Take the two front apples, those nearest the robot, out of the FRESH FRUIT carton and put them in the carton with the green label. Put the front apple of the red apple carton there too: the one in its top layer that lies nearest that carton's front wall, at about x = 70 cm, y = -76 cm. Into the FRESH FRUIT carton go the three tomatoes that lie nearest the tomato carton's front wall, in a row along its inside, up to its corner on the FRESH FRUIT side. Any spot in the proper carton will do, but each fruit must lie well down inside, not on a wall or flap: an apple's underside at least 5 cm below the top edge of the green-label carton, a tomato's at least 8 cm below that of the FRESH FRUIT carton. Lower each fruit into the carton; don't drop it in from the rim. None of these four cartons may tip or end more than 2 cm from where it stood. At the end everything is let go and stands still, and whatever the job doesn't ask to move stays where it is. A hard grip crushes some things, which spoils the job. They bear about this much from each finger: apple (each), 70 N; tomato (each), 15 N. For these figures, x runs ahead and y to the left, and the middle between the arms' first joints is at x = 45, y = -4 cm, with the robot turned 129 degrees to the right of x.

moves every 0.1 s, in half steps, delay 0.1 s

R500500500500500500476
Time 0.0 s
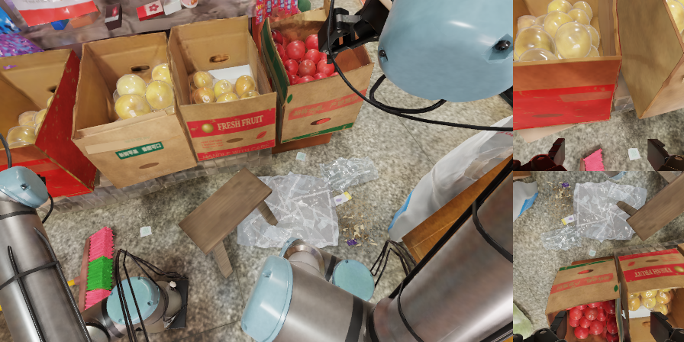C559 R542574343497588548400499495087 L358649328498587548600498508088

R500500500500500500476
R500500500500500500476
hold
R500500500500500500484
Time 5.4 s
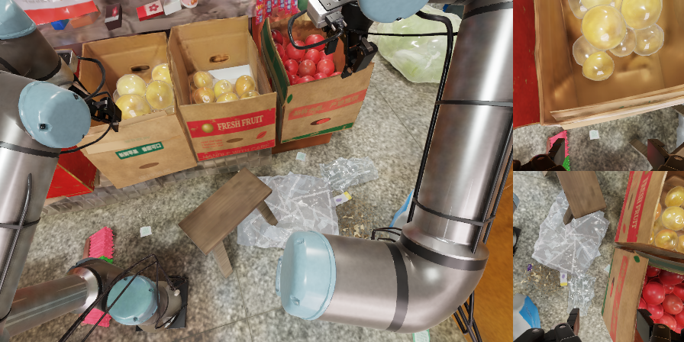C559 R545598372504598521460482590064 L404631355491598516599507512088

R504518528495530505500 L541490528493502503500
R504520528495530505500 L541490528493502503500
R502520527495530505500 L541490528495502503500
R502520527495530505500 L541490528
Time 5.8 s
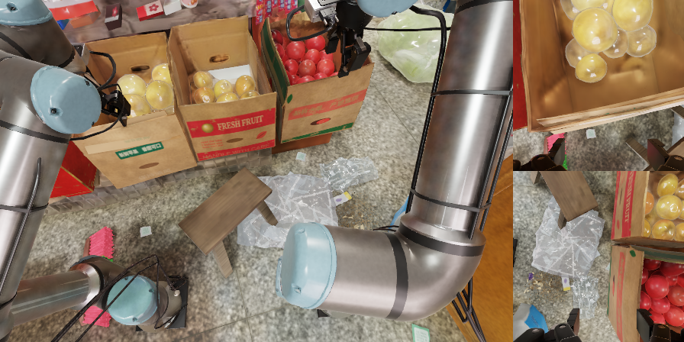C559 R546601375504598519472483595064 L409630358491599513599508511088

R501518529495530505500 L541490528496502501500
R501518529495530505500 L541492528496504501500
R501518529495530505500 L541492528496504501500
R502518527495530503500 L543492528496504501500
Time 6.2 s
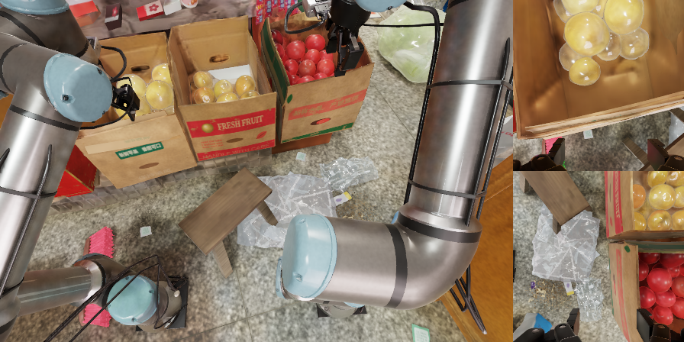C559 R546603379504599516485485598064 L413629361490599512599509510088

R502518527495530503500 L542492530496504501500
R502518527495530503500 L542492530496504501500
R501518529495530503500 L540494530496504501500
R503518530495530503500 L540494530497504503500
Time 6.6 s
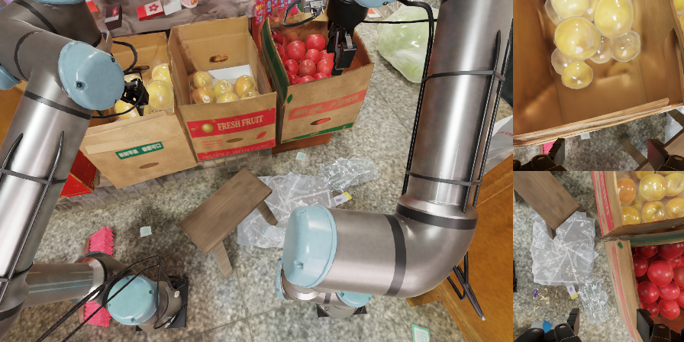C559 R546605382505599513497487599064 L418628365490599510599509509088

R503518530495530503500 L540494530497504503500
R503518530495530503500 L540496530497506503500
R501518529496530501500 L540496532498506501500
R501518529496530501500 L540496532498506501500
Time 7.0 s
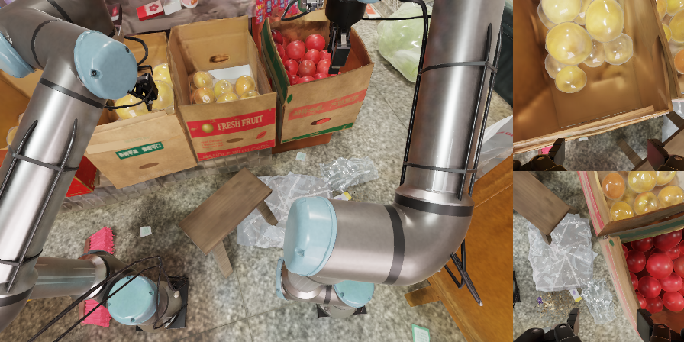C559 R546607385505599511510489599064 L423627368489599509599511507088

R501518529496530501500 L540496532498506501500
R501518529496530501500 L540496532498506501500
R501516529496530501500 L540496532498506501500
R501516529496530501500 L540498532498506501500
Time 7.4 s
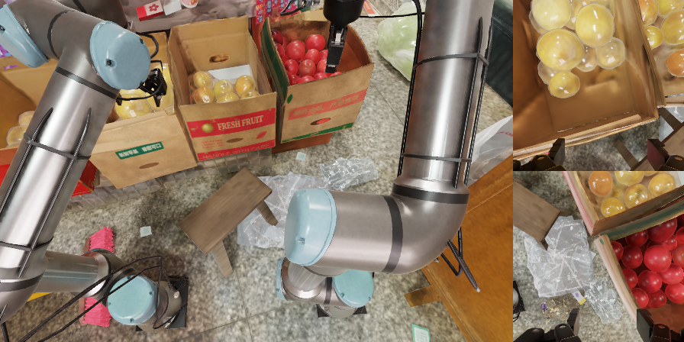C559 R547610389505599509522490597064 L428627372488599508599511504088

R501516529494530501500 L538498531500508502500
R501516529494530501500 L538498531500508502500
R501516529494530499500 L538498531500508502500
R501516529494530499500 L539500534500508502500
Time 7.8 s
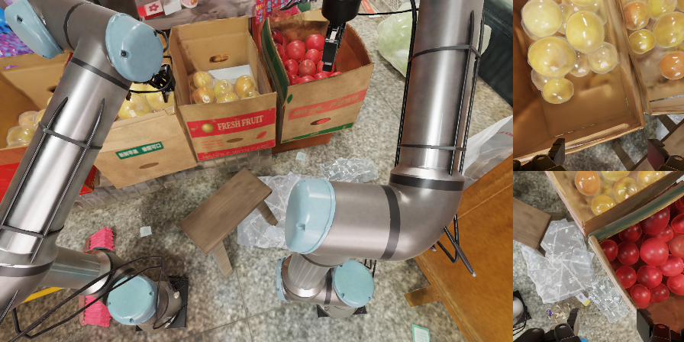C559 R547611392506600506534493594064 L432627376488599508599512501088

R501516529496530499500 L539500534500508502500
R501516529496530499500 L539500534500508502500
R501518531496530499500 L539500534500508502500
R501518531496530499500 L537500533500508502500
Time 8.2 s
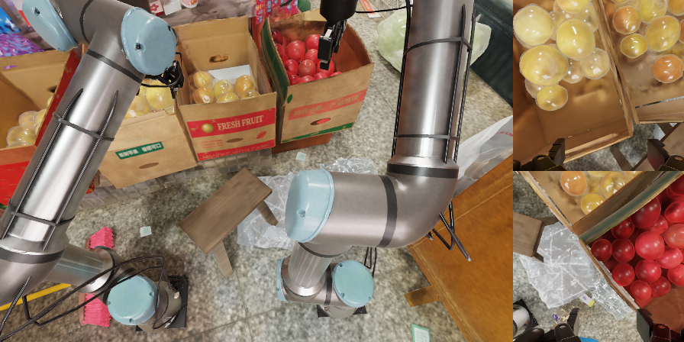C559 R547613396507600503546494589064 L437627380487599508599513498088

R501518531494530499500 L537500533499508504500
R501518529494530499500 L537500533499508504500
R501518529494528499500 L537502533499508504500
R504518528496528499500 L539504534500508502500
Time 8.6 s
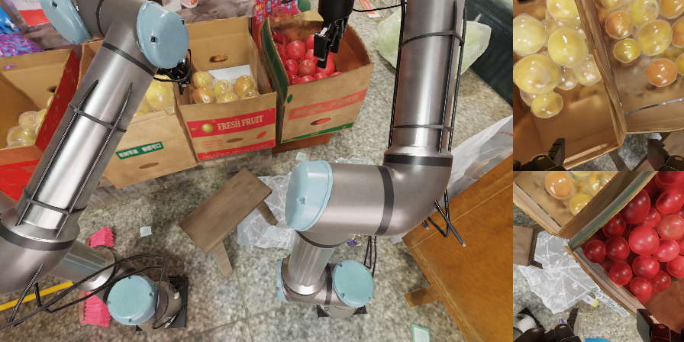C559 R547615399507600500557496582064 L441627384486599508599514495088

R504520528496528499500 L539504534500510502500
R504520528496528499500 L539506534500510502500
R502520527494528499500 L539504534500510502500
R502520527494528499500 L537506533500510502500
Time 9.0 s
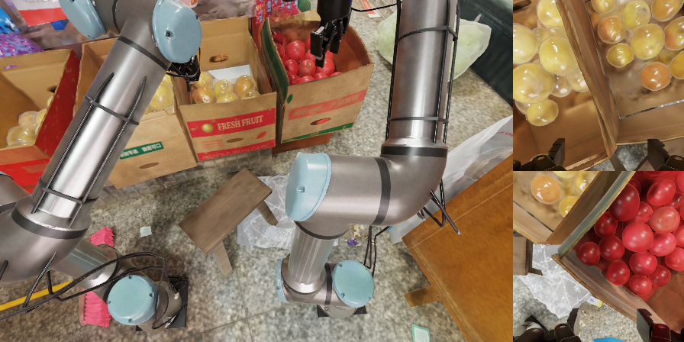C559 R548618403508600497566497575064 L445627388486599508598515491088

R502522525494526499500 L538508531500510502500
R502524525494526499500 L538512531500510502500
R502524525494524499500 L538512531500510500500
R502524525496524499500 L538514531498510500500
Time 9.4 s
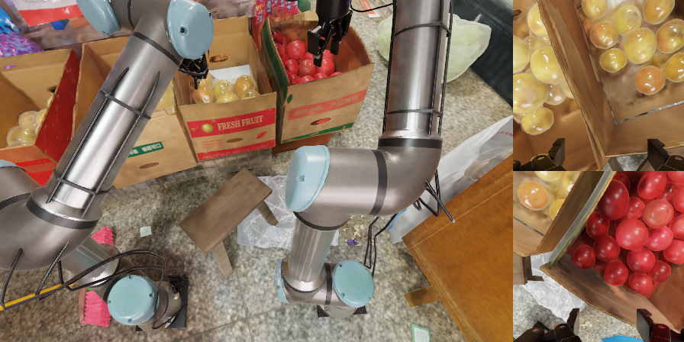C559 R548620406508600494574498567064 L450628391485599509598516487088

R503526523497522497500 L538516531498510500500
R503526521497522497500 L538518531498510500500
R504528519495520497500 L538520529498510501500
R504528519495520497500 L536522529498510501500
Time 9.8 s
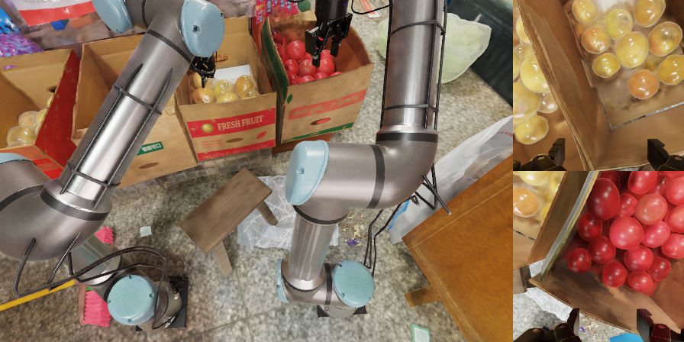C559 R548623408508599492580499560064 L454630395485599509597516483088

R504530519495520497500 L536524529498510501500
R504528519494520499500 L536524529496510499500
R504528519494520499500 L534524529496510499500
R504530517496518499500 L535528527496510499500
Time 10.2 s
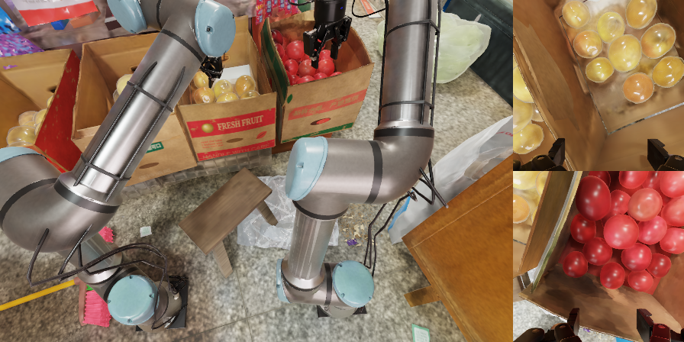C559 R549627410508599489585499553064 L458633398485599508597516479088

R505530515497516497500 L533530524496510499500
R505532514497514497500 L531534524496510499500
R505534514495512497500 L530534521496510499500
R506534512495512497500 L530536521496510499500
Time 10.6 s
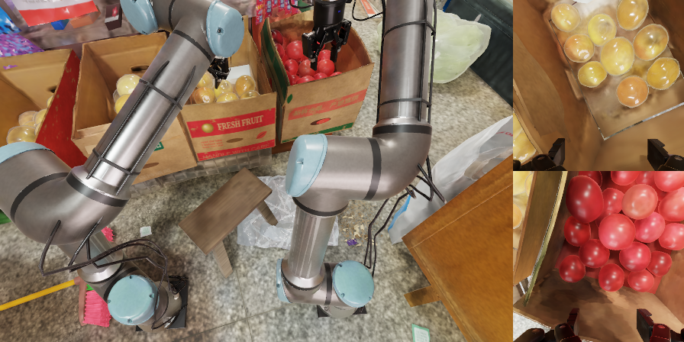C559 R549630412508599487588499547064 L462636401486599507596515475088

R506534512495512497500 L530538521494510499500
R506534512495512497500 L530538521494510499500
R506534512495512497500 L530538521494510499500
R504534509495510497500 L526540519494510499500
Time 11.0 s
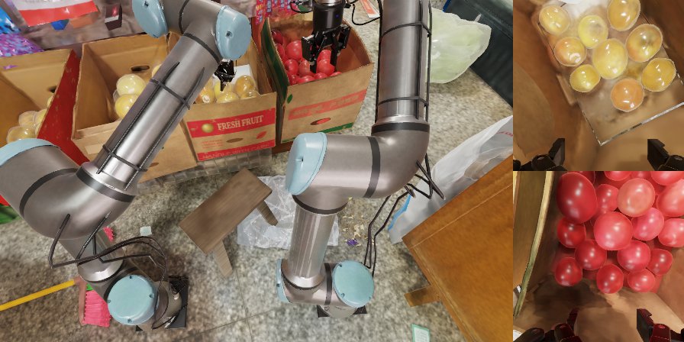C559 R550634413509598484590499543064 L465640404487599506595514471088

R504536509497508497500 L525542516494510499500
R504536507496506499500 L523544516494510499500
R504536507496506499500 L522546513494510499500
R505534505496506499500 L522546513494510499500
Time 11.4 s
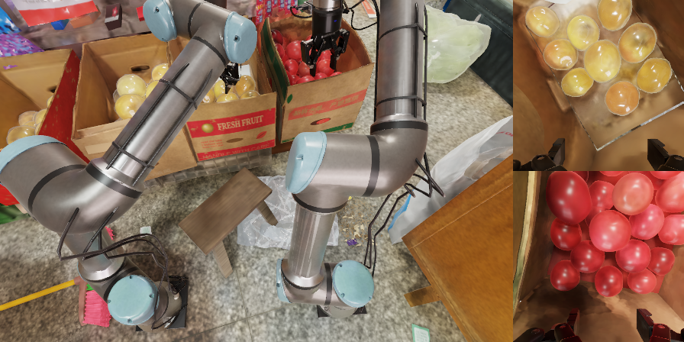C559 R550638414509598482592499540064 L468645406487599504593513467088

R505534505497506497500 L520546513494510499500
R507534506495506497500 L520546513494510499500
R507534504495506497500 L520546513494508499500
R507534504495506497500 L520546513494508499500
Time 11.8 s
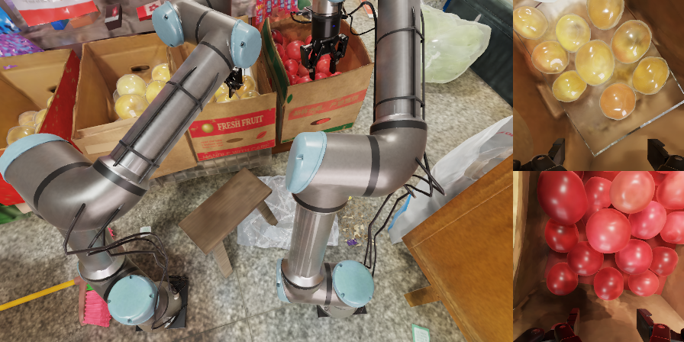C559 R551641415509598480593499537064 L471650407488599502592512463088

R505536505495504497500 L518546512494508499500
R505536505497504497500 L518548512494508499500
R505536505497504497500 L516546512494508499500
R505534503497504497500 L516544512494508499500
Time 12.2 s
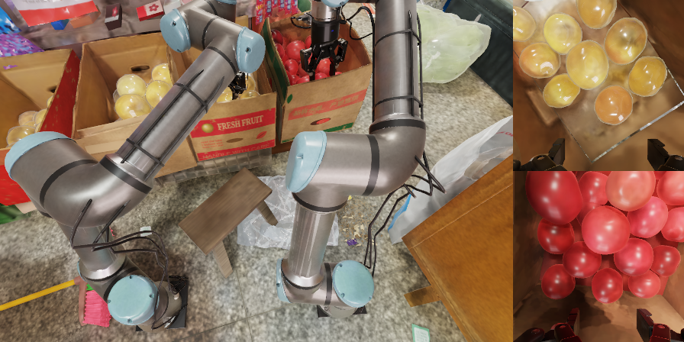C559 R551645415510597478593498536064 L473656409489599500591510459088

R505530503 L514542509494508499500
R503528503497504497500 L512538509494508499500
R503524503 L511536507494506499500
R503522503 L511532507494506499500
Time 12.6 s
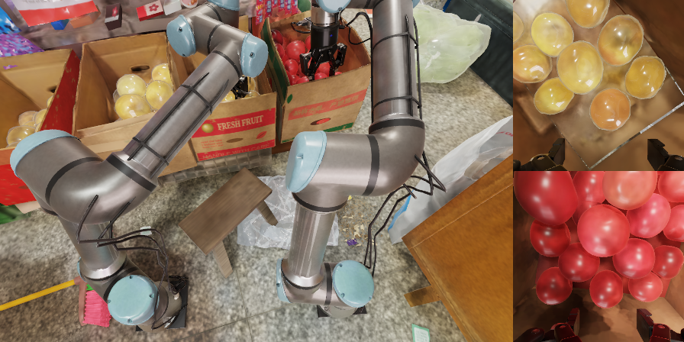C559 R552649416511597477594498534064 L475661410489599498589509456088

R503522503496502499500 L509530506496504499500
R503520503 L509526506496504499500
R503518503496502499500 L507524506
R501516502 L507522506498504500500
